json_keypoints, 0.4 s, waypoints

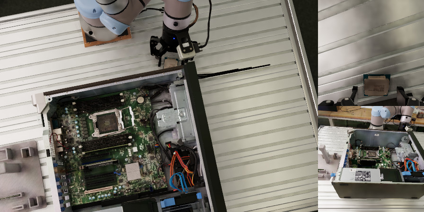R 187 184 24, 46 -16 -87, 33 94 0, 66. Camera 502 85 1335, -14 3 -99, 19 98 0
{"arm": {"points": [132.3, 202.4, 128.8, 173.3, 143.2, 23.7, 201.3, 224.1, 23.9]}}

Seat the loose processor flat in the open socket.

{"arm": {"points": [131.7, 202.1, 121.5, 172.8, 142.9, 16.4, 200.9, 223.8, 16.7]}}
